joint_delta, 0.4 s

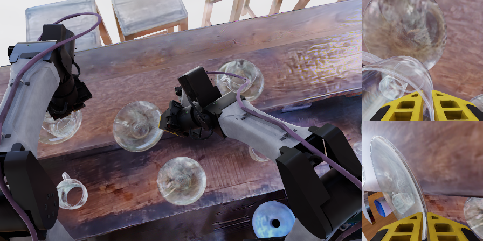R joints 29 107 64 -18 -29 49, 330 36 192, 13 63 -77, -17 -75 -64, 3. L joints -1 110 92 -70 -11 -32, 370 264 250, 4 19 -98, 51 -85 -14, 7. Camera 50 17 940, 36 -3 -93, -8 -100 0

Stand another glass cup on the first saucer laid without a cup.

R509624624589479568497 L552620624468478333493
